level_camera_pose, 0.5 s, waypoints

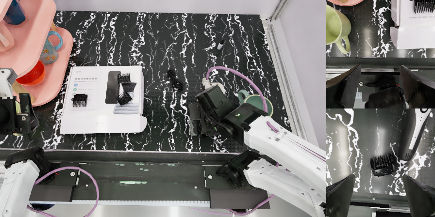R 151 664 261, -6 88 48, 99 2 10, 80. L -391 548 230, 0 82 57, 100 0 -1, 64. Camera 724, 1 90 45, 100 -1 0
R538666315494588548599502510080 L402637308500582557600500499064

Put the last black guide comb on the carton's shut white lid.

R539679315498585553600498506080
